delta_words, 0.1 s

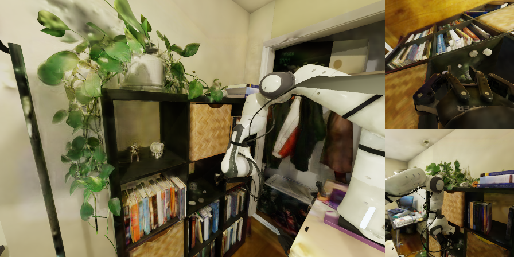R 196 524 791, -22 92 33, -94 -12 -31, 49. Camera -46, 0 19 98, 100 -2 0

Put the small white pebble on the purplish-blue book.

R left 14 down 50 away 21 tipaway 5 ccw 1 tipright 3 open 1
